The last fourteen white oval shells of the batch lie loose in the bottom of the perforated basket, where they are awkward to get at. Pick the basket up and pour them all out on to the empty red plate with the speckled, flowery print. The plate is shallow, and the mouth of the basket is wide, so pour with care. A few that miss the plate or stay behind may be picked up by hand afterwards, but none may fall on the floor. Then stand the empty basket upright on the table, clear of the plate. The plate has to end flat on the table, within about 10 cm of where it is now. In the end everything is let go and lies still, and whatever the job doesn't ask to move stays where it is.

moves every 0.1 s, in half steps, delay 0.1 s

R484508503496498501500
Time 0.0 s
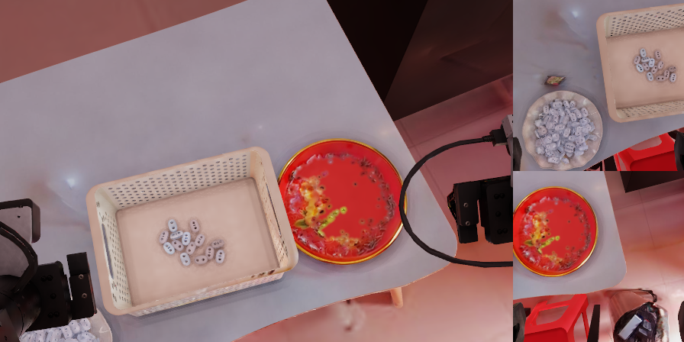C569 R571671307490589545599502516098 L438671285496590544599498512098

R470516508493498502500
R430536520484496503488
R399554528475496506488
R376566535468498506484
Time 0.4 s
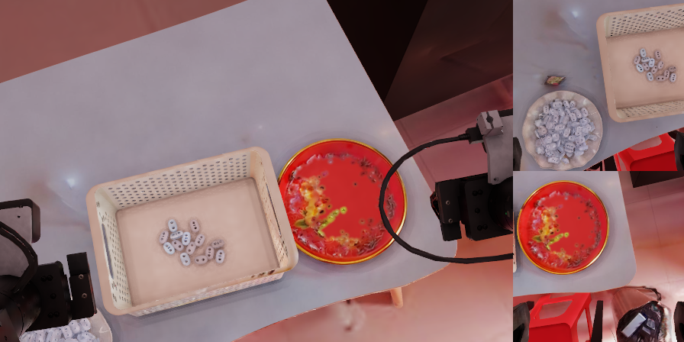C569 R566673308488590542598503520093 L438671285496590544599498512098

R370568539468502506489
R367558543472502507485
R365550546474504508490
R363554546475502510485
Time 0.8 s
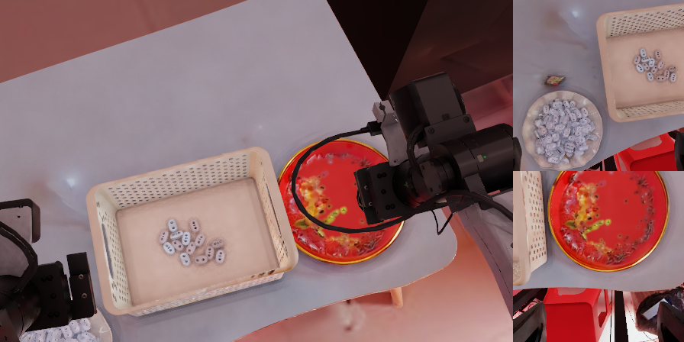C569 R541690314485597518596510526070 L438671285496590544599498512098

R360562538473500510490
R372574527473500512488
R383582521475500510493
R418568512482502511495
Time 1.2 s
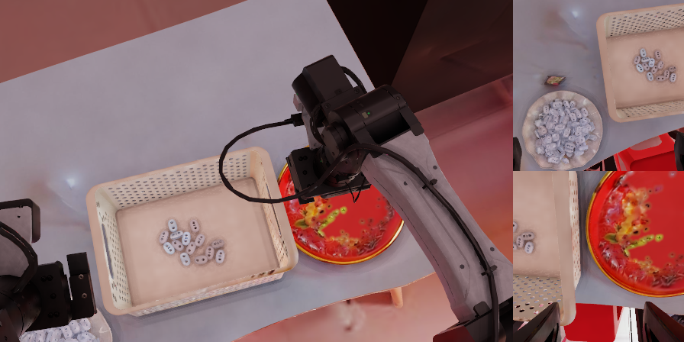C569 R520704320484599502595515526052 L438671285496590544599498512098

R442548509492502510500
R466516505499502510500
R481502500497502508500
R487502494496500505500
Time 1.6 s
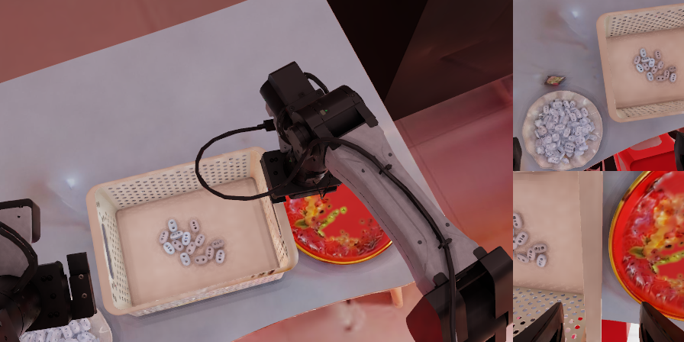C569 R512712322481598497595519525049 L438671285496590544599498512098

R489502496
R491502495
R491502495
R491502497
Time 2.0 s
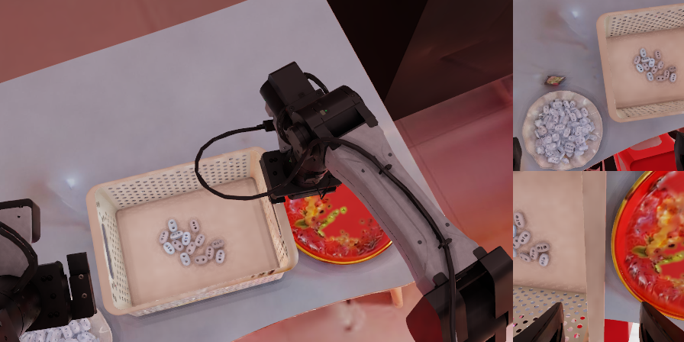C569 R512712322480598497595520525049 L438671285496590544599498512098

R492502497
R496504499
hold
hold
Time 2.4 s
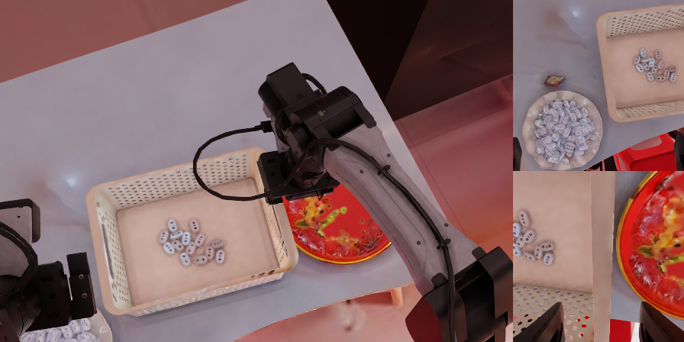C569 R511712322478598496594522525049 L438671285496590544599498512098

hold
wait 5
R496520501
R492540499
R487562494
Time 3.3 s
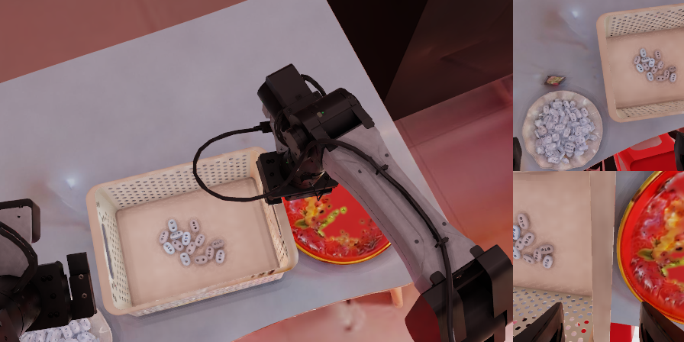C569 R510715322478598497594522525049 L438671285496590544599498512098

R486572491
R488560492
R494546492
R497522497
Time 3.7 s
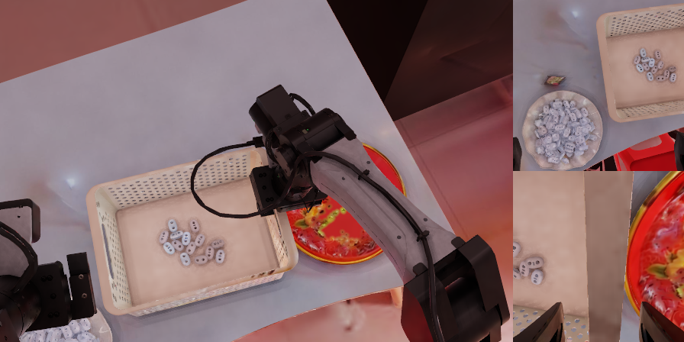C569 R508726321478598496594522525049 L438671285496590544599498512098

R499506497
hold
hold
hold
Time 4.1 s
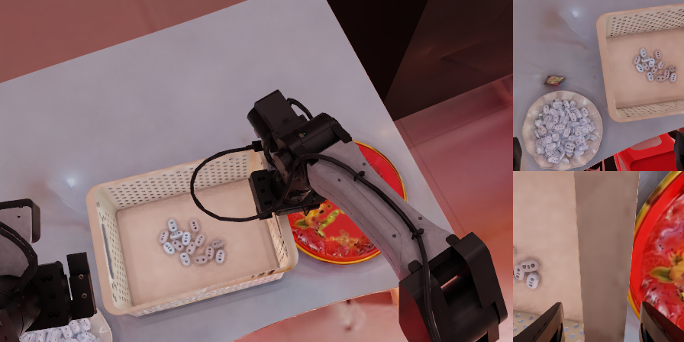C569 R507728321479598495594522525049 L438671285496590544599498512098

R500498500501500498460
R500498500501500498460
R501498503501500498474
R501498503500500500486
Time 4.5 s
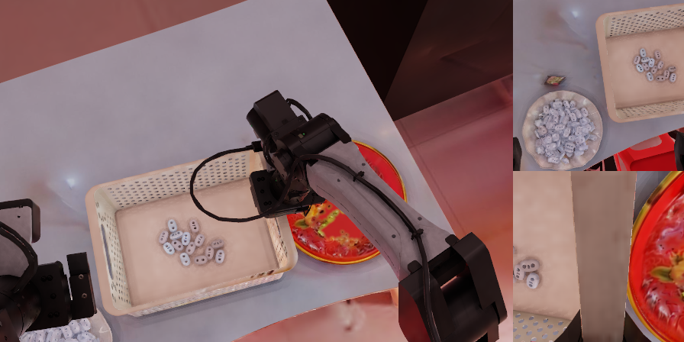C569 R507728321479598495594522525015 L438671285496590544599498512098

R501498503500500500487
R501498503500500500487
R501486503
R501476503
R501440504
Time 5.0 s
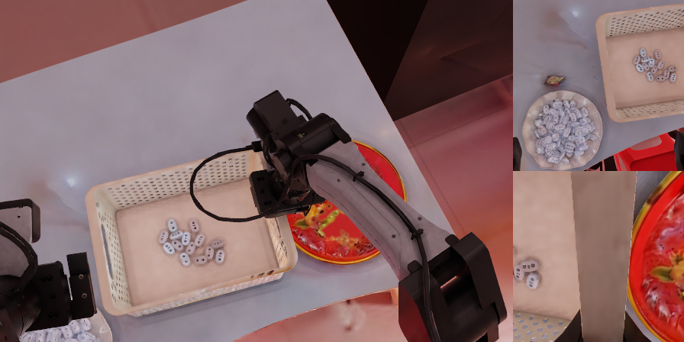C569 R507728321479598495595522524015 L438671285496590544599498512098

R498406506
R511374518516496503490
R521356531527490507490
R549346536539480503490
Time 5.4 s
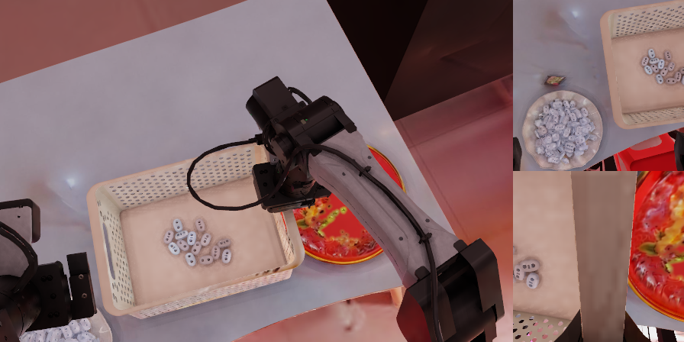C569 R510717320484599493595517524015 L438671285496590544599498512098

R571332539549474500490
R592318547558468497490
R602308548565464495490
R606316549569460490490
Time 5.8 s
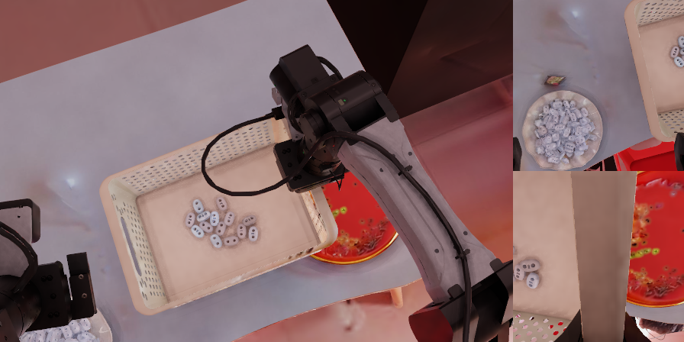C569 R520699325489599508593508537015 L438671285496590544599498512098

R609328551571458484490
R610344555571458478490
R605352562572460476490
R598362572573462479490
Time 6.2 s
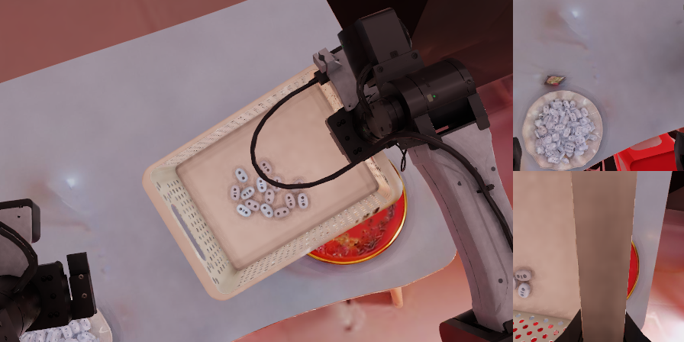C569 R536679335492593536584487552015 L438671285496590544599498512098

R593368575573464479490
R581388566568468481490
R573414551559472482490
R556436539551474488490
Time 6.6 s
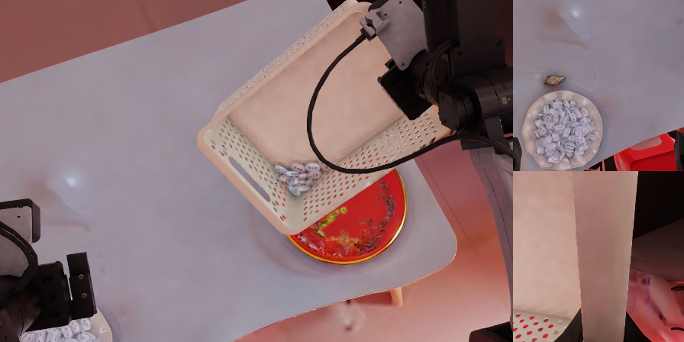C569 R550664353493574567574459553015 L438671285496590544599498512098

R546444531548476491490
R538446518546476495490
R533444507546478497490
R527446495540480499490
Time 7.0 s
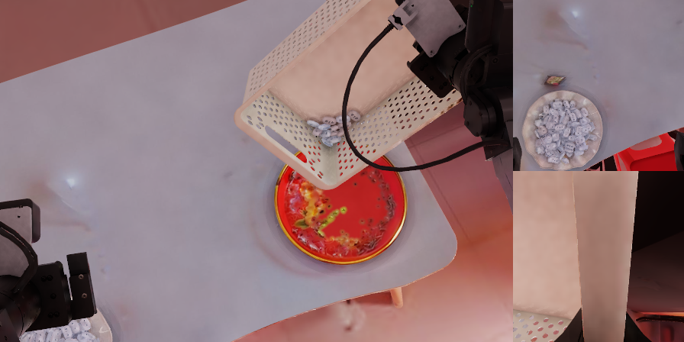C569 R559663363491558581567443548015 L438671285496590544599498512098

R520448486538482500490
R514450479533486503490
R510450476531488502490
R507446475527492503490
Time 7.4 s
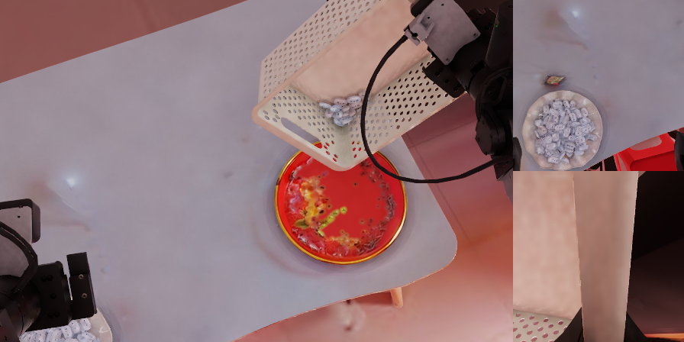C569 R563665365486546588563436544015 L438671285496590544599498512098

R507442475522494503490
R504438476520494503490
R503434478518496504490
R504434476518496504490
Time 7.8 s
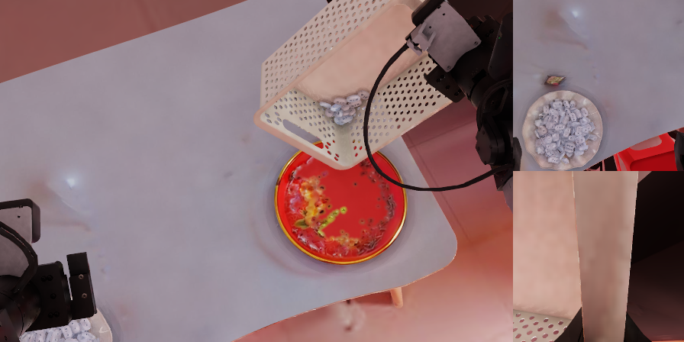C569 R563666365484543589562435543015 L438671285496590544599498512098

R506432477518498504490
R505440480516498503490
R502460488510498501490
R499488496
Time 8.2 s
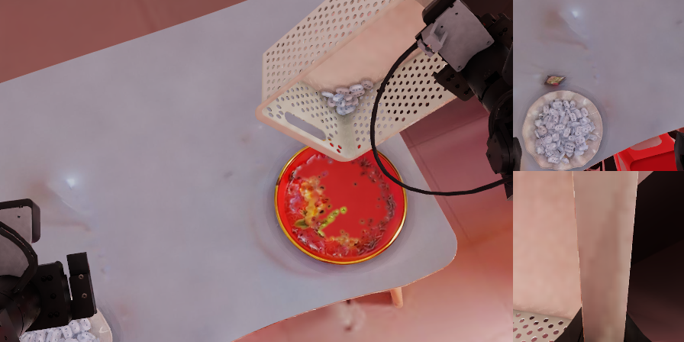C569 R564658362483537591563432539015 L438671285496590544599498512098

hold
R501504504
R503504503
R501502503
R501502503
R501502504
R501502504
R501502503
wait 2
R501508496504502501490
R501514490506502500490
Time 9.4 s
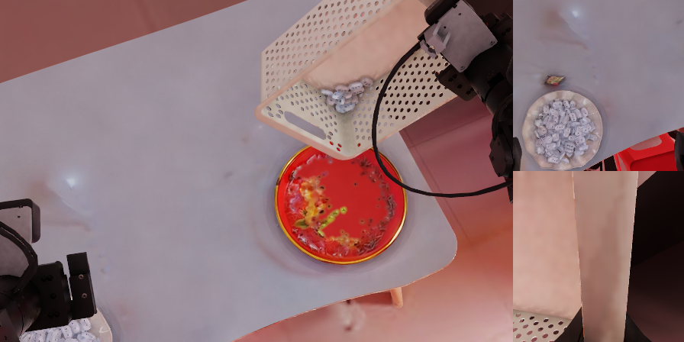C569 R563657362482536592562432539015 L438671285496590544599498512098

R503532473510502501490
R504544453513502500490
R504540440518502502490
R503536436521502501490
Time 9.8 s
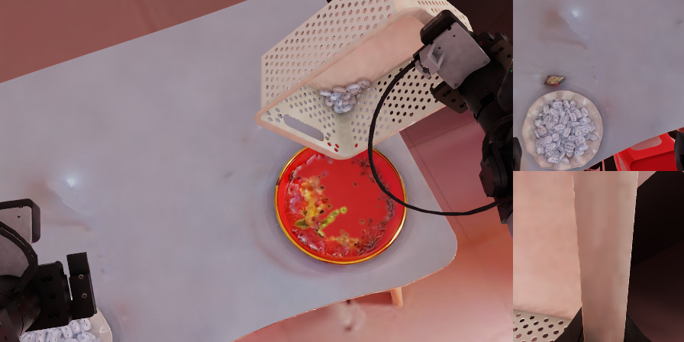C569 R563663360482529594563430534015 L438671285496590544599498512098

R503536436520502503490
R505536438518500502490
R505534444514500503490
R504528451512500502490
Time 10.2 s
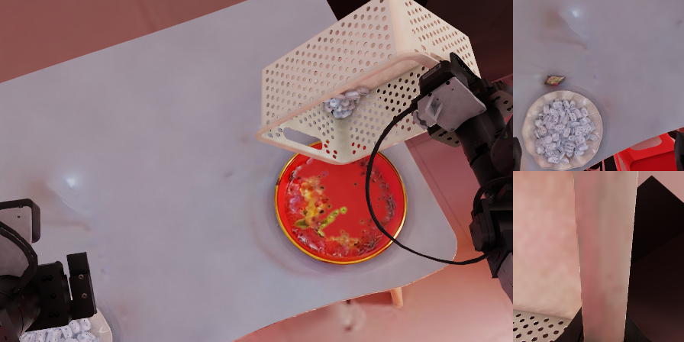C569 R564668351482516597563426524015 L438671285496590544599498512098

R502520456512500502490
R502518458512500502490
R502512458512500502490
R502510458512500502490
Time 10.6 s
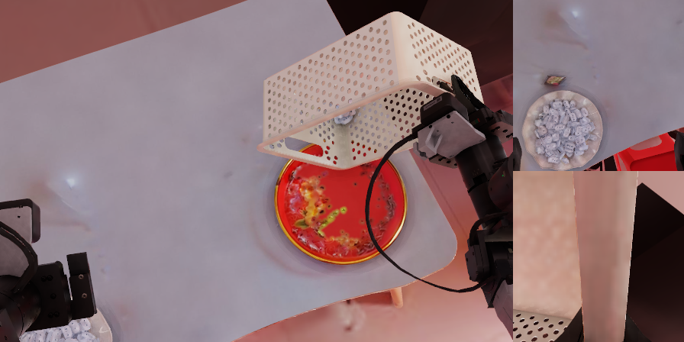C569 R564671345482508598563424518015 L438671285496590544599498512098

R502506458514500503490
R502506458514500503490
R502508458511500504490
R501510460511500504490
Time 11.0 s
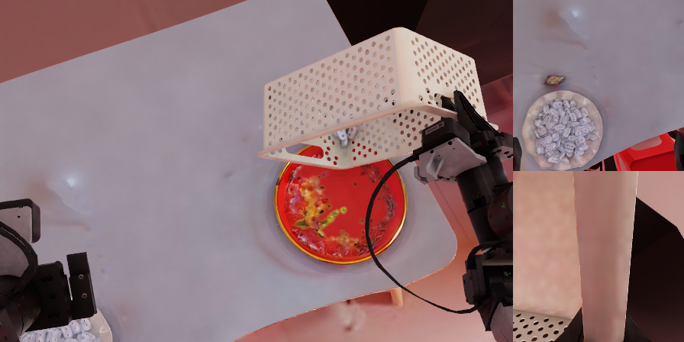C569 R564671339482500598563423512015 L438671285496590544599498512098

R503510461511500504490
R503512461511500504490
R503514461511500504490
R503514461511500504490
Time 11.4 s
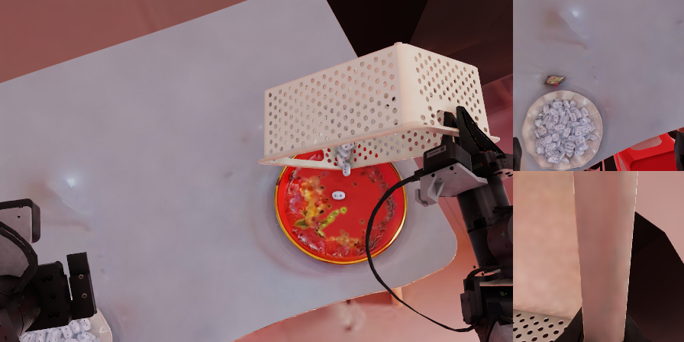C569 R564671334481492598563422506015 L438671285496590544599498512098

R503516461509500505490
R505516461509502505490
R504516463511502506490
R504514463511502504490
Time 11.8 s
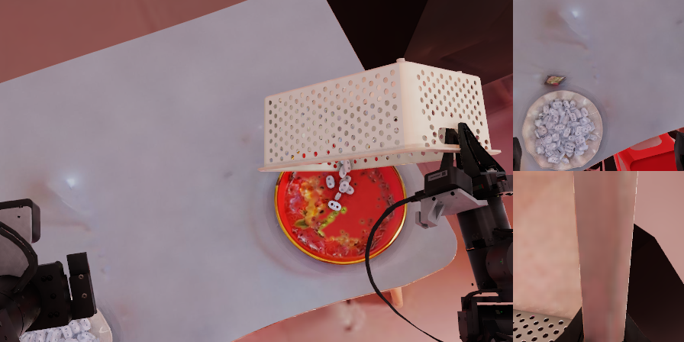C569 R565672329481485597563422500015 L438671285496590544599498512098

R504518463509502505490
R505520461509500505490
R506520458513500505490
R505522455513500505490
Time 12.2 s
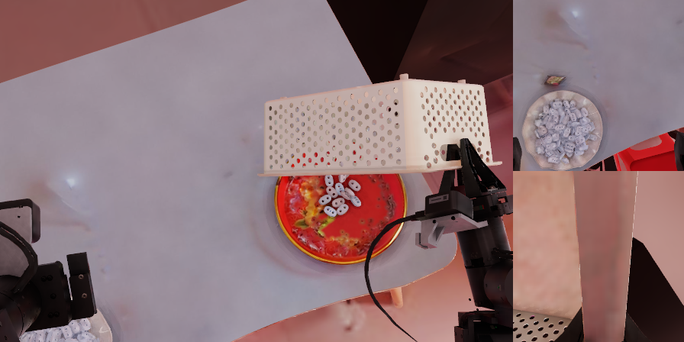C569 R565672324481476595563423494015 L438671285496590544599498512098

R505526461509500505490
R505526468505502504490
R505520479
R505518487
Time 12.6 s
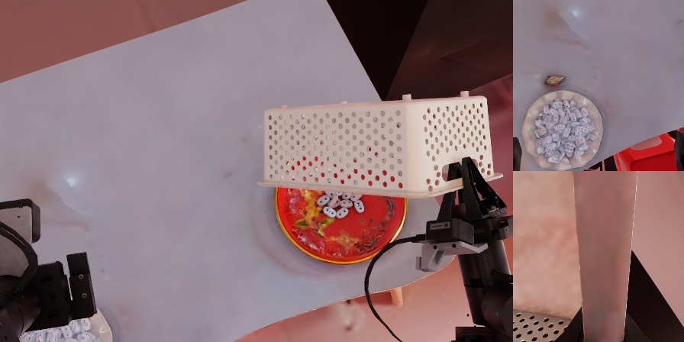C569 R565673318480469593563423488015 L438671285496590544599498512098

R506514489
R505510491
R505510491
R505510491
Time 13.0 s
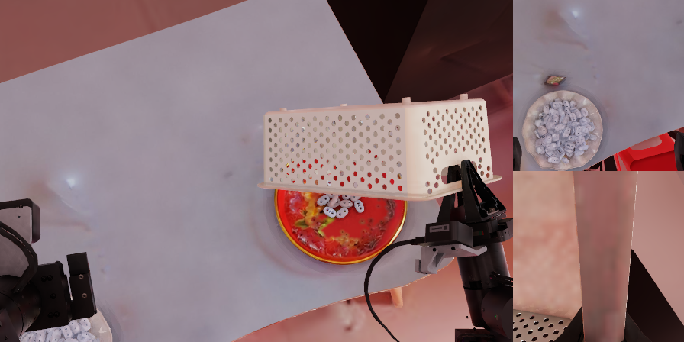C569 R565674318480470593563423489015 L438671285496590544599498512098

R505508493
R506504496
R505502498
R504500499
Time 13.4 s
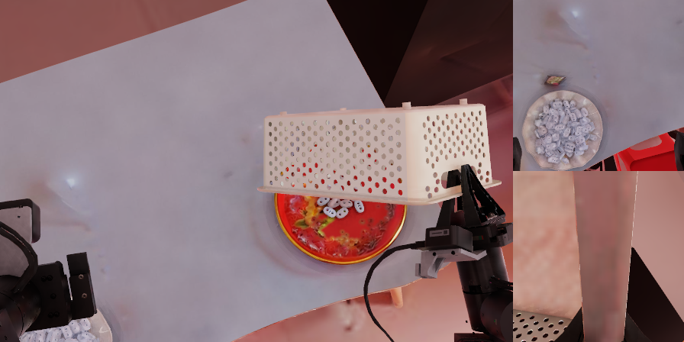C569 R565675317480470593564424489015 L438671285496590544599498512098

hold
hold
hold
hold
